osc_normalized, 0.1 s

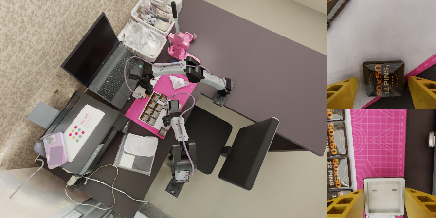R 455 -32 43, 3 35 -94, 100 1 3, 48. L 212 23 16, 14 -11 -98, -63 -78 -1, 67. Camera 145 247 1147, 13 -22 -97, -87 -49 0

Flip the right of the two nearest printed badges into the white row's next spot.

[-0.003, 0.000, -0.002, -0.004, 0.008, 0.000, 0.20, -0.002, 0.000, -0.004, 0.005, 0.001, 0.000, -0.40]
